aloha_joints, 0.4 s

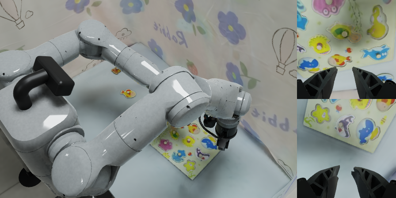R joints 36 -79 -88 -81 56 -16 40, 490 -285 123, 4 -9 -100, 89 46 0, 26. L joints 4 -83 14 -80 31 -19 -66, 473 -87 85, 34 -7 -94, 19 98 0, 26. Camera -77 -540 1112, 39 48 -79, 77 -63 0
[0.063, -1.451, 0.247, -1.401, 0.535, -0.338, -1.146, 0.33, 0.628, -1.378, -1.537, -1.412, 0.969, -0.282, 0.700, 0.33]

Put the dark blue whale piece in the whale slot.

[0.040, -1.361, 0.219, -1.404, 0.443, -0.326, -1.211, 0.34, 0.626, -1.433, -1.524, -1.442, 0.869, -0.305, 0.626, 0.33]
